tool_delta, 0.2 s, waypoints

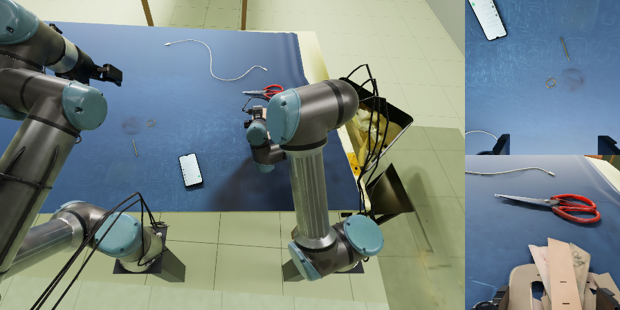R 153 905 763, 19 63 75, 98 -19 -8, 87. L -366 495 554, 2 87 50, -100 2 0, 88. Camera 921, 1 85 53, 100 -1 0

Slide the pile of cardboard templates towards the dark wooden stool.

R499515501500500500501
